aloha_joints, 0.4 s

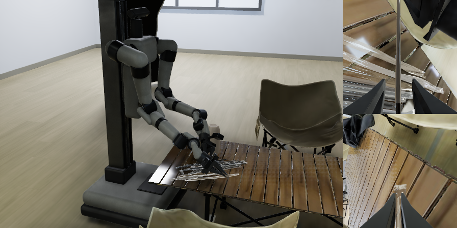R joints 15 -19 30 -97 37 32 -2, 574 -266 74, 88 -6 -47, -45 -43 -78, 6. L joints 14 -1 -26 -96 6 47 -25, 450 -144 68, 29 -78 -55, -55 -61 57, 34. Torso joints 400. Base. Camera 868 -1673 875, -34 88 -34, 93 36 0
[0.244, -0.019, -0.458, -1.668, 0.112, 0.818, -0.439, 0.37, 0.253, -0.338, 0.516, -1.687, 0.638, 0.563, -0.031, 0.07, 0.400, 0.000, 0.000, 0.000]

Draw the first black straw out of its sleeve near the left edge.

[0.286, 0.066, -0.461, -1.778, 0.140, 0.845, -0.437, 0.38, 0.253, -0.338, 0.516, -1.687, 0.638, 0.563, -0.031, 0.03, 0.400, 0.000, 0.000, 0.000]
